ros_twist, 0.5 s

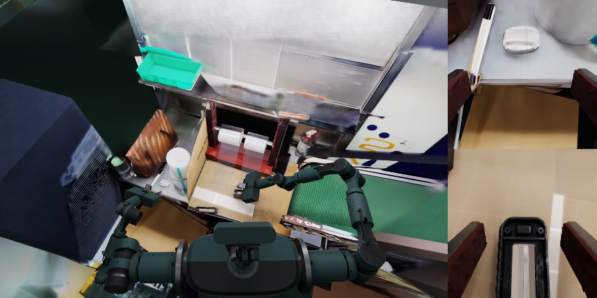R 423 -13 68, 12 63 -77, 98 -18 0, 47. L 418 434 98, 61 -21 -76, -34 -94 -1, 66. Camera -121 33 1369, 53 2 -85, -1 -100 -3

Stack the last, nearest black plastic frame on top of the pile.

right_twist: {linear: {x: -0.132, y: 0.209, z: 0.003}, angular: {x: 0.01, y: 0.00, z: 0.22}}
right_gripper: {position: 0.045}
left_twist: {linear: {x: 0.000, y: 0.000, z: 0.000}, angular: {x: 0.00, y: 0.00, z: 0.00}}
left_gripper: {position: 0.066}
